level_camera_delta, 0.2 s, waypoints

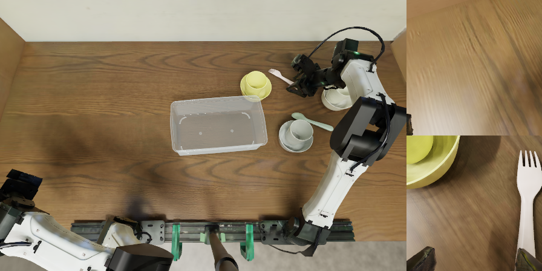R 338 720 451, -48 82 31, 56 2 83, 52. L -491 587 36, -66 71 23, 34 1 94, 92. Camera 788, 0 95 32, 100 0 0

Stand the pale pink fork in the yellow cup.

R517488515505503495499 L500500500500500500501
